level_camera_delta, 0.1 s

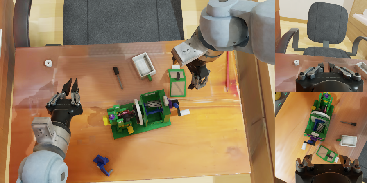R 115 943 350, -17 99 1, -50 -9 86, 72. L -175 996 353, 10 46 88, 99 -16 -3, 14. Camera 1099, 0 95 31, 100 0 0

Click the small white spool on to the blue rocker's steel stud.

R500500500500500500499 L467516544492476492499
